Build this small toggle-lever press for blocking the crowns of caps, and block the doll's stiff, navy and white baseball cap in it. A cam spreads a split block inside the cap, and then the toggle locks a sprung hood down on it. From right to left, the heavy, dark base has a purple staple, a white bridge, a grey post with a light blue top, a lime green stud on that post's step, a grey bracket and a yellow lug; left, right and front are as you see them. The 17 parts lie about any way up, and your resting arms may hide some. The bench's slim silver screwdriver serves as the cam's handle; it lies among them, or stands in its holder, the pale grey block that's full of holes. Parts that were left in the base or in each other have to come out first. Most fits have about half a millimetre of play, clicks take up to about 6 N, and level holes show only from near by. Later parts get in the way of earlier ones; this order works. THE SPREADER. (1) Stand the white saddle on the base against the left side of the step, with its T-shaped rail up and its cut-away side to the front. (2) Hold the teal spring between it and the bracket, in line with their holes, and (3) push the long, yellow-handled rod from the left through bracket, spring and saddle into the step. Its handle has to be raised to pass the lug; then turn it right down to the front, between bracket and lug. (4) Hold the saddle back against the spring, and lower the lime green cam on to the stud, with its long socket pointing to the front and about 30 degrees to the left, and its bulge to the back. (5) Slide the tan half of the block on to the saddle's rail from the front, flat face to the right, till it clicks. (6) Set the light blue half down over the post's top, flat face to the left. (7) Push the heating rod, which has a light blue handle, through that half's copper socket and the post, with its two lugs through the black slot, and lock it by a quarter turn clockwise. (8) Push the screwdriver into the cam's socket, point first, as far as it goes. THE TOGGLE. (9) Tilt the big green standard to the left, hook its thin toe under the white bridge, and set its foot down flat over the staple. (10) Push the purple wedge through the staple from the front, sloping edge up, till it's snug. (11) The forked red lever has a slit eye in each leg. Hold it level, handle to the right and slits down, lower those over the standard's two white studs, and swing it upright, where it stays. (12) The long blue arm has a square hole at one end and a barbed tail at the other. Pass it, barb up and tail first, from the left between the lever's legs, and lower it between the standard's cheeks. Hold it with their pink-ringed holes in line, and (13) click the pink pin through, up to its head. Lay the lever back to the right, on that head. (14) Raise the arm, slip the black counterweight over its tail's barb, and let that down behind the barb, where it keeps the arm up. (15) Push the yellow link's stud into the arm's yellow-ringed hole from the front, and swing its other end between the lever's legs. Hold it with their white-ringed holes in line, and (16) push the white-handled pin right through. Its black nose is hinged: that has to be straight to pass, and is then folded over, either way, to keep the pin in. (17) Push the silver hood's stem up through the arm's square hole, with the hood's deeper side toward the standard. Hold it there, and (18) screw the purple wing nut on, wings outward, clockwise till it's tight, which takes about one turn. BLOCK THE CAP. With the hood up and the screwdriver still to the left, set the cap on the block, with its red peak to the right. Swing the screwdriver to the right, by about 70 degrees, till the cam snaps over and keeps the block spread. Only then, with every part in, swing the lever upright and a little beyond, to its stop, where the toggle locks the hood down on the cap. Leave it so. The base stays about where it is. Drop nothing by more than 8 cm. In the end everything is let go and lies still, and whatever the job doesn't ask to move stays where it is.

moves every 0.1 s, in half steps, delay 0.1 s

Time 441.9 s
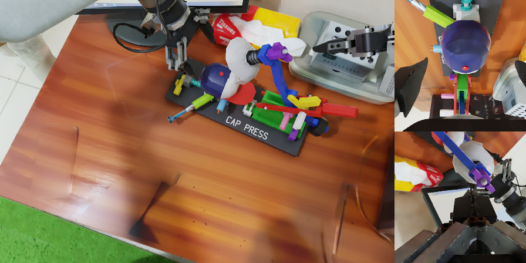C572 R548634329438573530423452459000e582537228 L509678346544587478542501591090e415589298

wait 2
L481508486502504499460
L463516474502506499460
L453526470502506499460
L456530466502506499460
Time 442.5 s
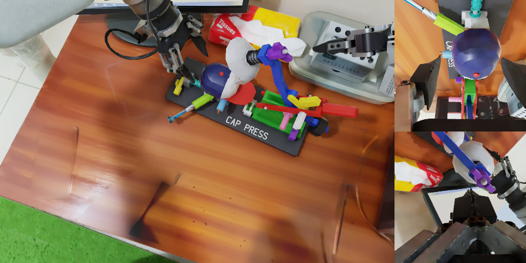C572 R548634329438573530423452459000e582537228 L504680343544587478544500590058e410590296

L458540465502506499460
L460546467502504499460
L464552469499504498473
L467552472499504498488
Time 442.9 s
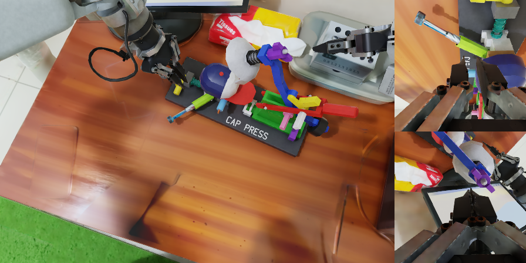C572 R548634329438573530423452459000e582537228 L496687337544587477547499588006e402591294

L479536485
L485530489502502499500
L487530490
L480534489501502502500
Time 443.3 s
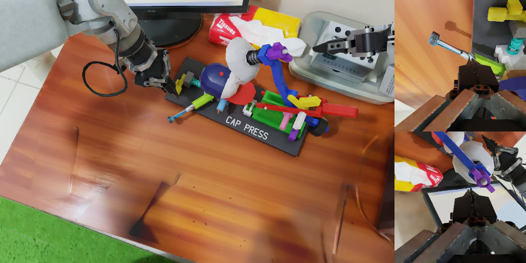C572 R548634329438573530423452459000e582537228 L492695334545586477549498587000e399594292

L485526491
L498518496
L503516497
L506516498
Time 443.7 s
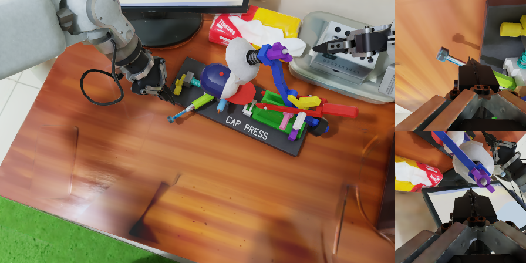C572 R548634329438573530423452459000e582537228 L490700332544587477549499587000e398596292

L507514497
L506514498
L506514500
L504512500
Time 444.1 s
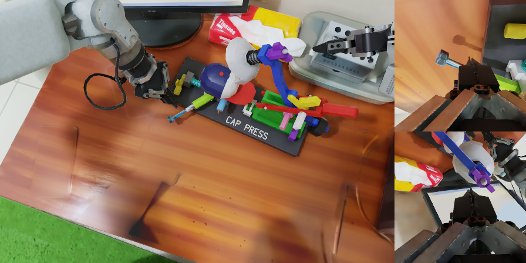C572 R548634329438573530423452459000e582537228 L492702331544587477549498587000e399597292

L503508501
L499504503
hold
hold
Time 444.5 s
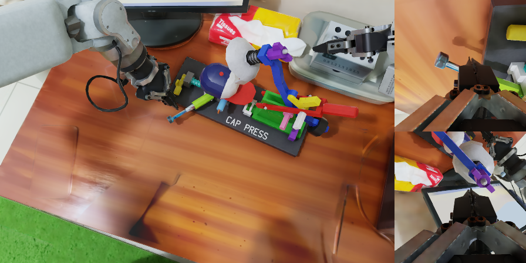C572 R548634329438573530423452459000e582537228 L492703331544587477549498587000e399598292

hold
L510500483
L520500464
L530498451
L531498455
L536498457
